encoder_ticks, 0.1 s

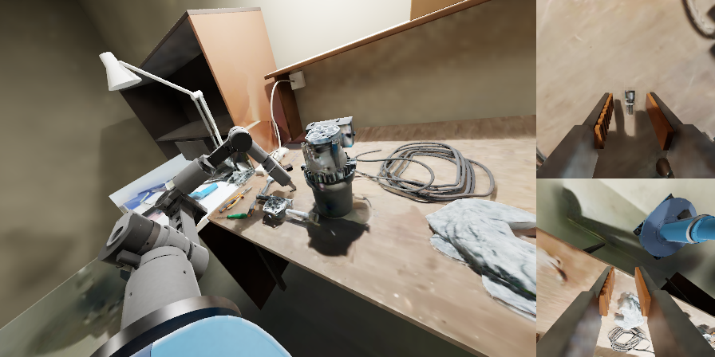R joints 72 63 -79 -47 -117 17, 369 -270 242, 0 0 -100, -73 68 0, 20. L joints -40 6 -100 -95 82 1, 517 538 36, 39 -13 -91, -32 -95 -1, 31. Base. Head 57 42. Camera 206 37 441, 35 79 -50, 77 -55 -32
2872,2769,1144,1511,715,2241,20,1595,2121,905,965,2980,2061,31,0,0,2048,2694,2523

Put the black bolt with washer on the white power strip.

2872,2769,1144,1511,715,2241,20,1614,2119,901,970,2962,2061,31,0,0,2048,2694,2523
